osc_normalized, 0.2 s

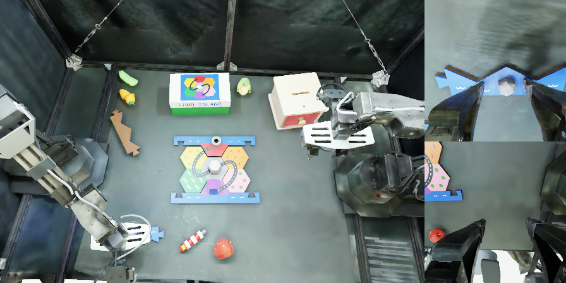R 3 -249 234, 0 0 -100, 5 -100 0, 50. L -201 249 24, -1 -1 -100, -18 98 -1, 48. Camera -271 19 890, 41 1 -91, 5 -100 1

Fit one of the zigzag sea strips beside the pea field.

[0.000, 0.000, 0.000, 0.000, 0.000, 0.000, -0.69, 0.002, 0.001, 0.002, 0.000, 0.000, 0.000, -0.64]
